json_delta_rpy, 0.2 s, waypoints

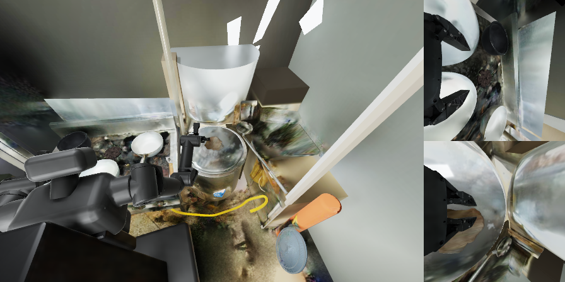R 556 -587 66, 51 -55 -66, -53 -81 26, 34. L 476 332 176, 78 -22 -59, -27 -96 0, 108. Camera -305 -401 1025, 64 -17 -75, -25 -97 0

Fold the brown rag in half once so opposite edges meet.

{"right": {"position": {"x": -0.6, "y": 1.5, "z": 9.7}, "rotation": {"roll": 1.0, "pitch": 0.4, "yaw": -0.4}, "grip": 0.27}}
